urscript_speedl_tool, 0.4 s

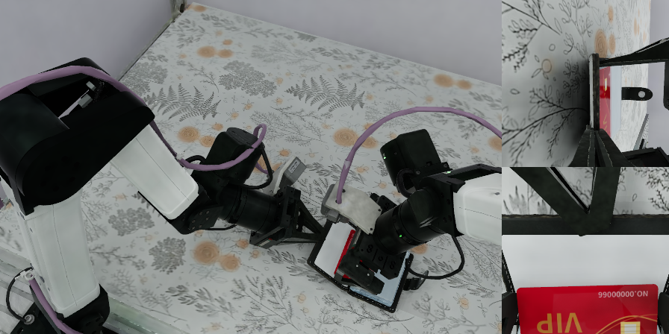R 151 677 371, -39 90 19, 45 1 90, 91. L 100 665 398, 89 45 -9, 43 -88 -21, 2. Camera 703, 0 78 62, 100 0 0

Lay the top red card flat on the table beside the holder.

speedl(in_tool([0.000, 0.000, 0.000, 0.00, 0.00, -0.01]), a=5) # right
rq_move(17) # right
speedl(in_tool([0.000, 0.000, 0.000, 0.00, 0.00, 0.00]), a=5) # left
rq_move(255) # left
